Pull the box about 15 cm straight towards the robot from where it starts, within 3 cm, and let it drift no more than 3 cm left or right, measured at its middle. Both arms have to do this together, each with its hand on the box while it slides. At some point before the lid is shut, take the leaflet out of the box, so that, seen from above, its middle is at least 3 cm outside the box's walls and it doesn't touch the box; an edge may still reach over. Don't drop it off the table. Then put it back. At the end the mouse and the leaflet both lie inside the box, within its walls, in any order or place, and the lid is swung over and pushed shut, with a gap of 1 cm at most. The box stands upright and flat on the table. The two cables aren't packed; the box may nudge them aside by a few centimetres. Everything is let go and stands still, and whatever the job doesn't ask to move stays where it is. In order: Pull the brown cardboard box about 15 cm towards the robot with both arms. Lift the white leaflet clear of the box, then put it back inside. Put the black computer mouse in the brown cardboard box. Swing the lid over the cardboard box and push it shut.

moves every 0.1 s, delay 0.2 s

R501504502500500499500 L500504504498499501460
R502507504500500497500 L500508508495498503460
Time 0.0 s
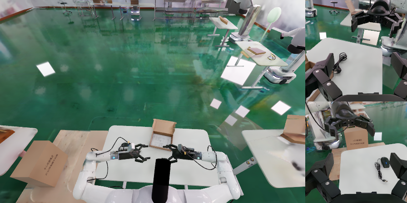C548 R518757349402514516518513598095e622745284 L499761351597514517519487403096e394744283

R503515509500500494460 L500517515490496506460
R505521514500501492460 L500523521487495509479
R506526518500501490460 L499525525488494511491
R507528520499501489479e501487518 L499524526489494511500
R504517514500500493491e502488513 L499515517493496507500
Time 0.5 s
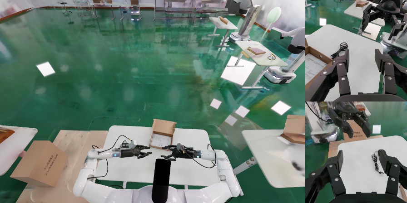C548 R519765353404523517520512597059e622744287 L498769358595525520527472408045e394742287

R507516516501501493500 L501515517494496507500
R508524519500501490500 L501524521490494510500
R505519514500500492500 L501517516494497508500
R503516514501500493500 L502514518495497508500
R505524516500501491500 L501523521491494511500
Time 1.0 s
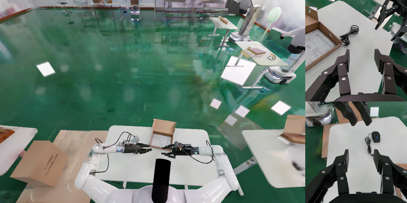C548 R522777360409538517522509597045e621740294 L497780367587543523541462417044e395737295

R505519514500501493500 L502517518495496508500
R504517515500500493500e497490514 L503515518497496508500
R506524517499500490500e495489518 L500525521493493511500e511488522
R505516516501501492500 L502518517496496509500
R503516516501500493500 L502515520498495509500
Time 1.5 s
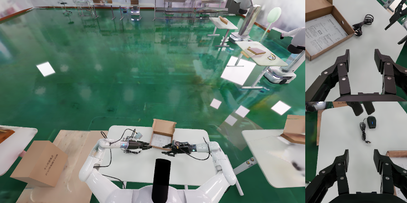C548 R524789367416551517524507597045e619737301 L496791376577559524555458428045e400733305

R505526515499500491500 L501524522496492512500
R503518514500500493500 L503520516497495510500
R503517515500500493500 L504518517499495509500
R506525517500501490500 L501525521498492512500
R503519514500500492500 L502520515499495510500
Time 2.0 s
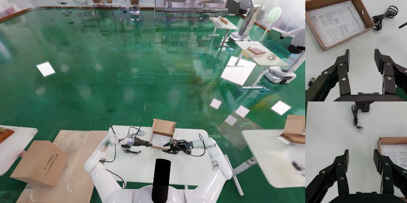C548 R527799374424563518526504597045e615735308 L495801385562573527570463439045e406729315

R502518514500499493500 L505517516500494509500
R505525517500500490500 L501526519499490512500
R502518513500500493500 L504519513500495509500
R501516514500500493500 L506517513501495508500
R505522515500500491500 L500523515501490509500
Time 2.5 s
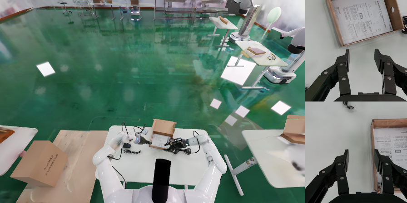C548 R529811382435574518527500596045e608734315 L494812394543584533585475453045e417728324

R502519513500500493500 L502520511501493509500
R500513511500500495500 L504516508501495507500
R501511508500500495500 L502515508501495506500
R501508507500500496500 L501513507501496505500
R501507506 L501512504501496505500
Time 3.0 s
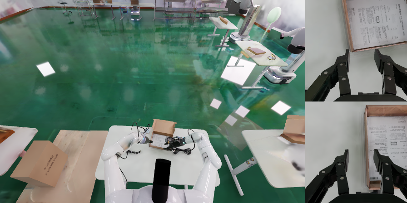C548 R531820388445581518528497596045e602733321 L493821401527588539593487467044e428729330

R501506505500500498500 L500510503501497504500
R501505503 L501508501500498503500
R500504504500500498500 L499508502500497503500
R501505504 L499509502501498503500
R500504504500500498500 L500509502501498503500
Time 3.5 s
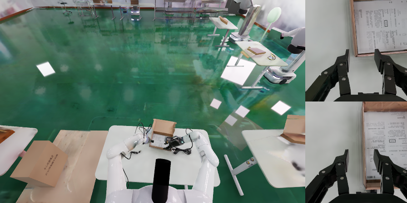C548 R532823390448583518528496596045e599733324 L493825404518589542596493473044e435730332

R501504503 L499508501500498502500
R500501502 L500505499e504496502
L499503499e501495502
hold
L498500501
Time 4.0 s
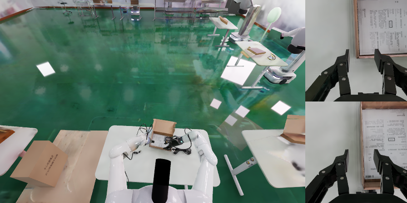C548 R532825391450584518528496596045e597732325 L494828404515589543597495476044e438731333

L498501500
L498501500
hold
hold
hold
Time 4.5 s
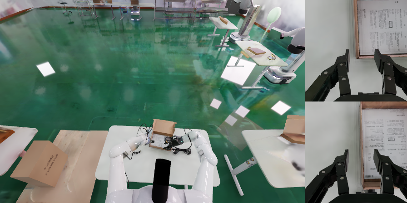C548 R532825391450584518528496596045e597732325 L493828405514589543597496476044e438731333

hold
R502509501500500499494 L500507504502500500494
R503517501500500498494 L501515509504500499494
R504527500499500498488 L500525511505500499488
R503529500499500498490 L500528510505500499490
R501525500499501498493 L499526508504500499493
R498520500 L500522504
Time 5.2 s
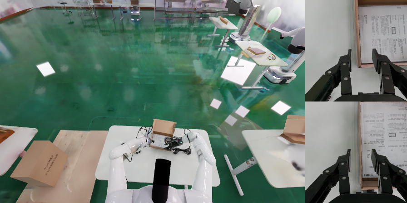C548 R534832392452586518528495596035e594734325 L494833410516586549597496476034e438735331

R498517499 L500519502501500500500
R498514499 L502515500
R497511500 L504512499
R497509500 L503510500
R496504500 L503506499
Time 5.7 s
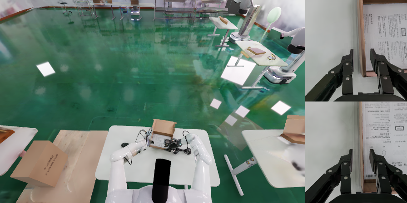C548 R535842392454587518528495596030e590738326 L493842412516584552597496476030e438741328

R497504500 L503505498
R498506500 L503506499
R498507500 L503508500
R497507500 L503508499
R497503500500500501494 L503505499500500500494
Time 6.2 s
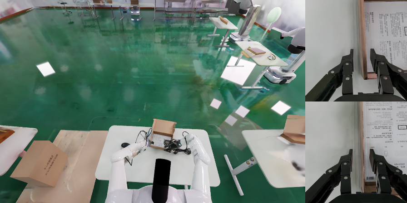C548 R534845392454587518528495596030e588739327 L493845413516584552597496476030e439743328

R497501500500500501494 L503503498500500500494
R498500500500500501488 L503501499501500500488e499497501
R498499500500500500488 L503501498500500500488e498497502
R498499500500501500488 L502498501500501500488
R500500500500500500491 L501498502500500499491
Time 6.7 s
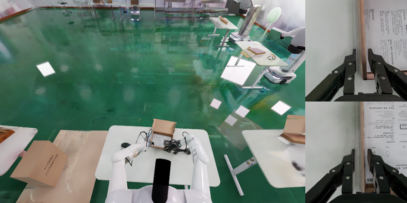C548 R533846393453587518528495596020e586739327 L494848412515584552597496477019e440743328

R504502499499500500492e499498502 L502498501500499499493
R499499500499500500494 L501499500500500499495
R495497502500500501495 L501500500500500500495
R497499501 L502500500500500499495
R498499500 L502500499500500499495
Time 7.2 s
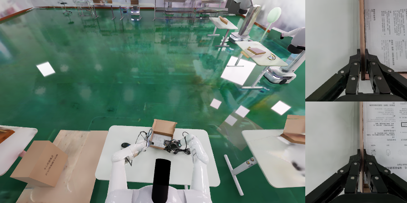C548 R534846392454587517528496596003e586739328 L493847412515584552597497476007e440743328

R498499500e503501498 L502500499500500500504
R498499500500500500504 L502500499
L502500499
L502500499
L502500499
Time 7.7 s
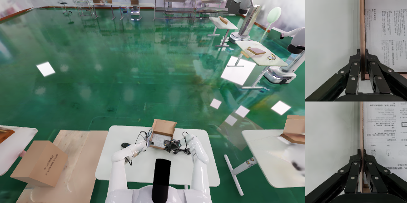C548 R534846392454587517528496596003e586739327 L493847412515584552597497477007e440743328

L502500499
L502500500
L502500500
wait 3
R497500494501501502500 L501500494499502500500
R495500488502502504500 L500500490498503500500
R494501476502504507500 L498502479495504501500
R492500469503506509500 L497502473493505501500
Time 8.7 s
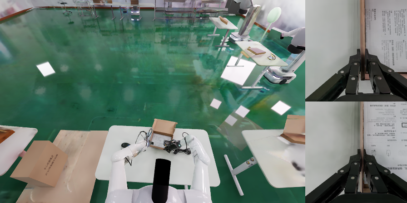C548 R533846391453586519529495596003e590741324 L492847412515584551597497475008e439742328

R496500475502504507500 L498501478494504501500
R497500476502505507500 L497501478495504501500
R493499473504506509500 L495501474494506502500
R495502472503505508500 L495503475494504501500
R496503471502506508500 L495503475495504501500
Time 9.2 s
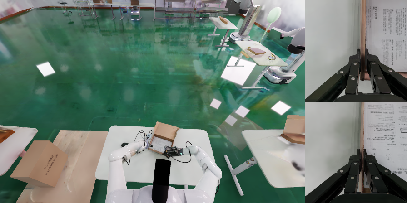C548 R528845378443578526537496593004e606749306 L491846402517589543595497467008e435739328

R494502470503506509500 L494502473495505502500
R496504471502505507500 L494503475495504502500
R497504475502505506500 L495502480496504502500
R497504477502503506500 L495502483496504502500
R497505479501503505500 L494502484497503501500
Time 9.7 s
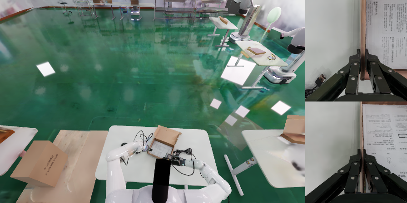C548 R525845365434566536545497589003e615755285 L491847390519592534592496460008e432737328

R498505482500503504500 L494502487497501501500
R498505484500502503500 L493502490498501501500
R498505488 L494502493
R498504489500501502500 L493502494499501502500
R499504489 L493502494
